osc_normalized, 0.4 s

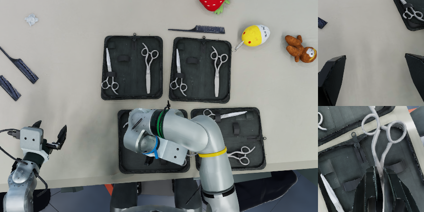R 175 -53 75, -13 -45 -89, -92 39 -7, 11. L 267 273 92, 81 -22 -54, -26 -97 0, 70. Camera 152 -9 845, 19 -4 -98, -9 -100 2

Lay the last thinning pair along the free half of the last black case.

[-0.122, 0.203, -0.066, -0.141, 0.035, 0.385, 1.00, 0.000, 0.000, 0.000, 0.000, 0.000, 0.000, -0.72]
